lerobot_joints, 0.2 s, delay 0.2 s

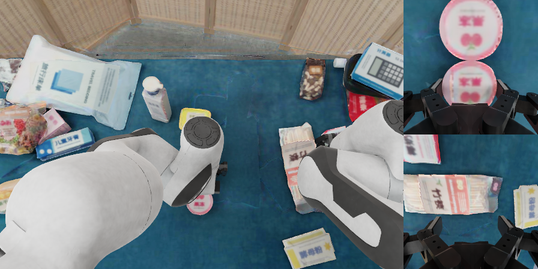R joints -19 -1 14 -147 1 145 28, 447 -286 143, -1 1 -100, -98 -20 1, 85. L joints -20 24 -6 -134 7 158 100, 450 13 28, 0 0 -100, -4 100 0, 73. Camera 248 4 873, 36 1 -93, 7 -100 1
{"right_j1.pos": -18.6, "right_j2.pos": -0.9, "right_j3.pos": 14.4, "right_j4.pos": -146.6, "right_j5.pos": 0.6, "right_j6.pos": 145.4, "right_j7.pos": 28.1, "right_grip.pos": 100, "left_j1.pos": -20.5, "left_j2.pos": 23.9, "left_j3.pos": -6.3, "left_j4.pos": -134.4, "left_j5.pos": 7.3, "left_j6.pos": 157.5, "left_j7.pos": 99.7, "left_grip.pos": 86}

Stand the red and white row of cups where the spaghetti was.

{"right_j1.pos": -18.6, "right_j2.pos": -0.9, "right_j3.pos": 14.4, "right_j4.pos": -146.6, "right_j5.pos": 0.6, "right_j6.pos": 145.4, "right_j7.pos": 28.1, "right_grip.pos": 100, "left_j1.pos": -15.6, "left_j2.pos": 12.0, "left_j3.pos": -7.5, "left_j4.pos": -145.1, "left_j5.pos": 4.7, "left_j6.pos": 157.0, "left_j7.pos": 105.4, "left_grip.pos": 38}
